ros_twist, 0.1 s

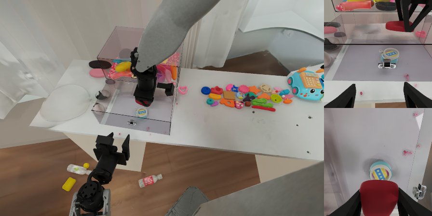R 516 -230 126, 3 2 -100, -59 81 0, 44. L 473 -57 103, 56 -79 -25, -81 -58 1, 61. Base. Head -45 55. Camera 186 4 651, 41 -39 -82, -70 -71 0

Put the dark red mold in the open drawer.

right_twist: {linear: {x: 0.116, y: 0.100, z: -0.055}, angular: {x: 0.04, y: -0.05, z: 0.03}}
right_gripper: {position: 0.037}
left_twist: {linear: {x: 0.000, y: 0.000, z: 0.000}, angular: {x: 0.00, y: 0.00, z: 0.00}}
left_gripper: {position: 0.063}
cmd_vel: {linear: {x: 0.000, y: 0.000}, angular: {z: 0.00}}
head: {pan: 0.00, tilt: 0.00}
